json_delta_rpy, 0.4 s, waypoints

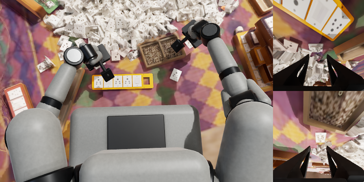R 502 -280 62, 13 -25 -96, 84 54 -3, 47. L 411 160 56, 13 12 -98, -53 85 3, 52. Camera 86 21 939, 21 -4 -98, -3 -100 3

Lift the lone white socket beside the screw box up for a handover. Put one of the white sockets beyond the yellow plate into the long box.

{"right": {"position": {"x": 8.5, "y": -0.3, "z": -4.4}, "rotation": {"roll": 0.2, "pitch": -0.9, "yaw": 0.3}, "grip": 0.51}, "left": {"position": {"x": 3.5, "y": -7.4, "z": 2.9}, "rotation": {"roll": -1.0, "pitch": -0.4, "yaw": 0.1}}}
